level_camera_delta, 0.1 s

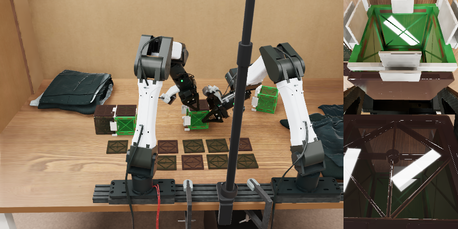R 123 816 1253, -85 52 -7, -9 -1 100, 78. L 92 759 1248, 48 88 3, -6 1 100, 74. Camera 862, 0 54 84, 100 0 0

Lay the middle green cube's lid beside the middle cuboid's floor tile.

R503504500499500498489 L503486501501500498494
